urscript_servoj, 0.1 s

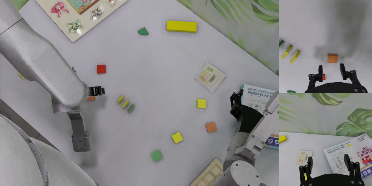R joints -7 19 -2 -126 30 61 -10, 462 -205 193, 80 16 -57, 17 -98 -3, 71. L joints -83 39 129 -128 13 53 -51, 245 155 42, 20 9 -97, -70 71 -8, 40. Camera 166 -95 1004, 17 14 -98, 63 -77 0
servoj([-0.1265, 0.3309, -0.0383, -2.2072, 0.5272, 1.0600, -0.1790]) # right
rq_move(0) # right
servoj([-1.4404, 0.6742, 2.2593, -2.2291, 0.2324, 0.9327, -0.8824]) # left
rq_move(110) # left

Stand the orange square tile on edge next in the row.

servoj([-1.4280, 0.5754, 2.2947, -2.2147, 0.2722, 1.0071, -0.9227]) # left
rq_move(111) # left
